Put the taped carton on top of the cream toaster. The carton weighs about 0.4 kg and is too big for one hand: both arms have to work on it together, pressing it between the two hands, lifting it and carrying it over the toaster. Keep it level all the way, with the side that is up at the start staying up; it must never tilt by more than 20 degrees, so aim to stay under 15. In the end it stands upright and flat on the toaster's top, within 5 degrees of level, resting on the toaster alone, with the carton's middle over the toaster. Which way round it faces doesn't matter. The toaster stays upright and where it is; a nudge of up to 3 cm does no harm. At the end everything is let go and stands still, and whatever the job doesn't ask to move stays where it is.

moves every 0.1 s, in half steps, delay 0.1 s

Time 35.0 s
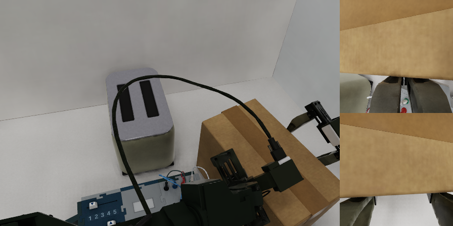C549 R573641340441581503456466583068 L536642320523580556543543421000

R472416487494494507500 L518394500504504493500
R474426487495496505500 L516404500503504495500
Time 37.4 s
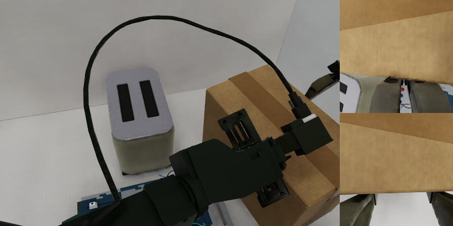C549 R573607340442581503458466584068 L536609321522580556543543421000

R423386520499490506500 L468370531504504493500
R397408534498492508500 L443394548504506493500
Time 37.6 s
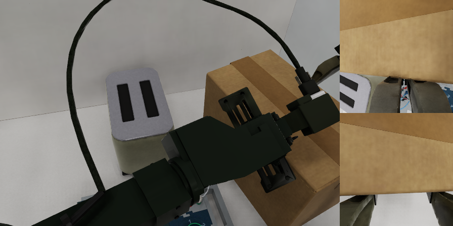C549 R570598342442581503458467585068 L533599323523580556543543421000

R382428543498492508500 L428416558504508493500
R371454548498494508500 L420442567503510495500
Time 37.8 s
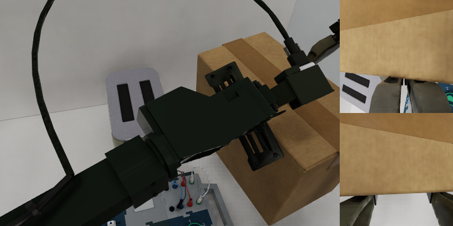C549 R564591346442581504460467585068 L526592328524579556541543420000

R366470551500496508500 L419460568503512495500
R364484551500498508500 L417476570503514495500
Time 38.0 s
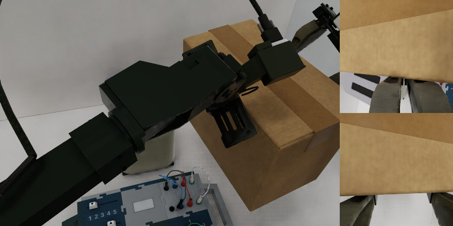C549 R556588352442581506462467586068 L517589335526579555539544419000

R363490546500500508500 L416486572503514495500
R361494544499502506500 L419494570501516494500
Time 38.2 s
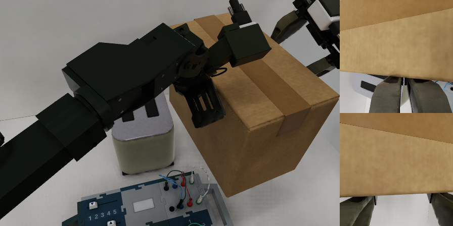C549 R547587357441580508466466588068 L508587342527579555535545418000

R360496541499502506500 L421498569500516494500
R360494539500502506500 L423498569500518494500
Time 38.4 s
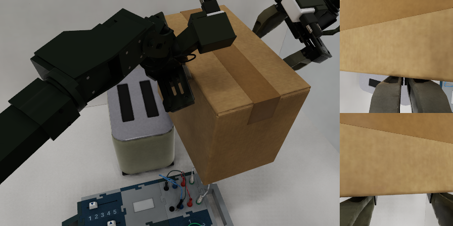C549 R538587362442580510470467589068 L499587348529579554531545416000

R360494539500502506500 L427500570500518494500
R361494538501502504500 L431502571500518494500
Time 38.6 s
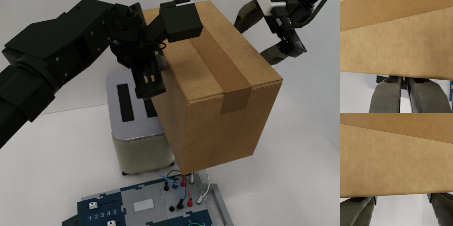C549 R530587367441580512474467591068 L490586355532579553527546415000

R361494538501502504500 L433504572497518495500
R355492538500500506500 L435506572497516495500
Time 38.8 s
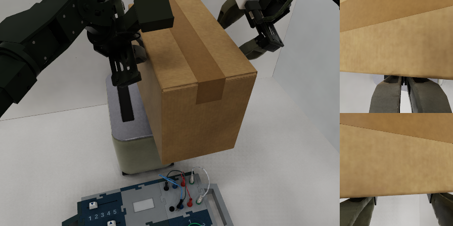C549 R521588372442580514477467592068 L481587361534579551523546414000

R353494538500500506500 L435504572498516493500
R358496531501498504500 L444512567498514493500
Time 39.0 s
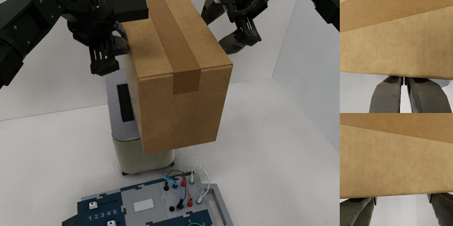C549 R513588378443580516480468593068 L472587368535579550520546413000

R364502526503494505500 L452516560498512493500
R383514514503492505500 L474532545496510493500
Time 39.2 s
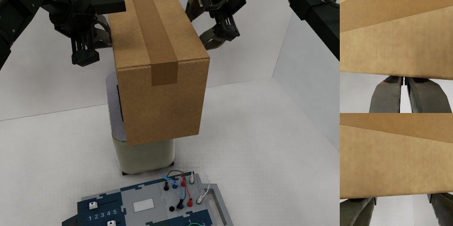C549 R505589383443581517482468593068 L464588374535580549519545413000

R400528504501492504500 L490544533496508493500
R418532488499490504500 L510548517496508493500
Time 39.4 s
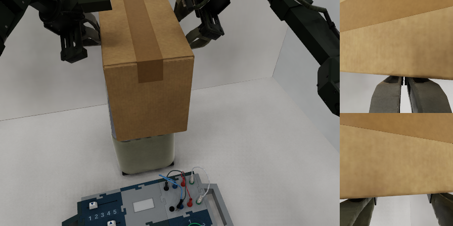C549 R500593386444581517482468593068 L459591377536580548519544412000

R435530478499490504500 L523546508498508493500
R449520475501492504500 L524542502497506495500
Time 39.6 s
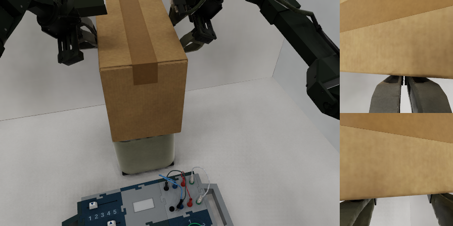C549 R499596388444581517482468593068 L458594378536580548518544412000

R457520475501492504500 L521540499495504495500
R466512479501494504500 L511532499495502497500
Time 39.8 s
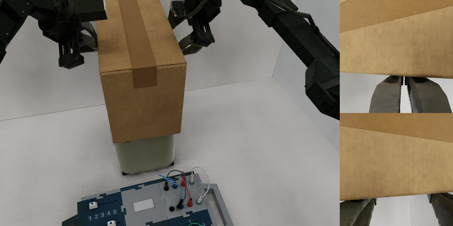C549 R499598389444581517483468593068 L458596379536580548518544412000

R476504482500496502500 L502524500497502497500
R497496487 L486518499497500497500
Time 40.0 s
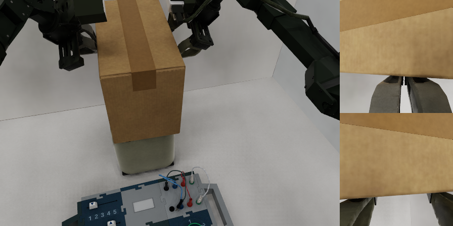C549 R498599389444581517483468593068 L457597379536580548519544412000

R514494493 L468520496
R514492495 L472516497
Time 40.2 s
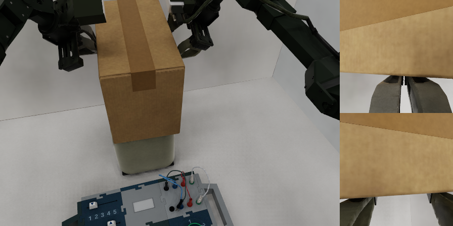C549 R498600388444581516481468593068 L456598379536580548518544412000

R509490496 L480510497
R503490497 L489510495
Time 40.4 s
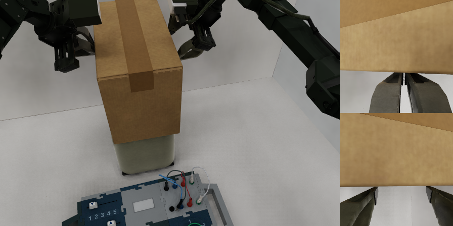C549 R500600388444581516481469593068 L454598379536580547519544412000

R498488493 L495510497
R498488493 L493508496
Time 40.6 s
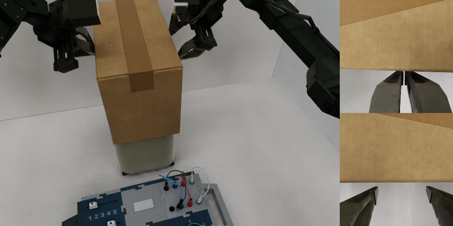C549 R500600388444581516481469593068 L454599378536580547519543412000

R498488493 L492506498
R497488495 L494502500
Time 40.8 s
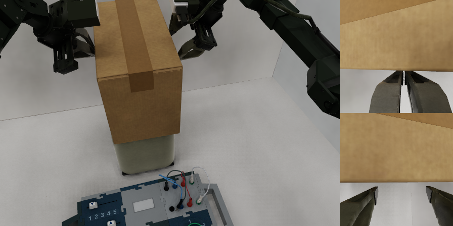C549 R500600388443581516481469593068 L454599378537580547519543412000

R497492495
R497496497
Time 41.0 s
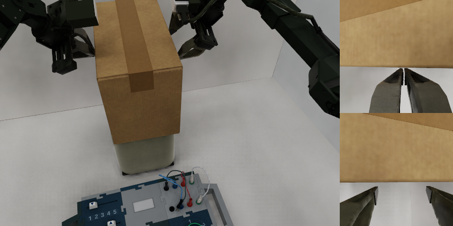C549 R500599388443581516481468593068 L453599378537580547519542412000

hold
hold
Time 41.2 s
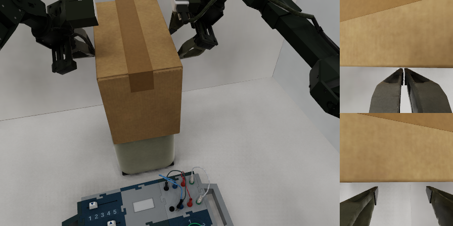C549 R500598388443581516481468593068 L454599378537580547519542411000

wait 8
R517494498 L485492492500500500540
R535486499 L468484486500500500540
R554466474 L465464452502498500540
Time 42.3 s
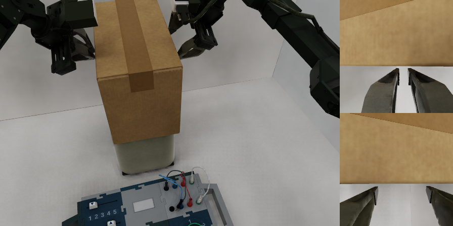C549 R500598387443580515479468592068 L452600377537581545519541411030

R568454449 L469444424502498500538
R562452427 L489440404504500501525
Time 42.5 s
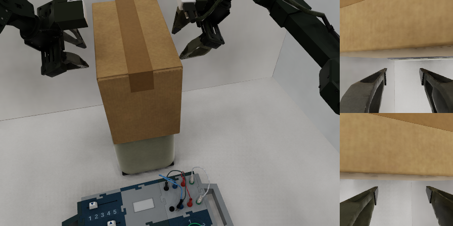C549 R506594382443580516480468592068 L448596372536581546520541411057

R552458414 L505448398502502500511
R536474431 L508462418
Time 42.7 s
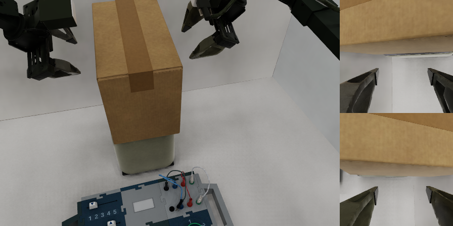C549 R510589374443580516480467592068 L448591363536581546520542411067

R527486451 L509476440
R515500479 L508492469
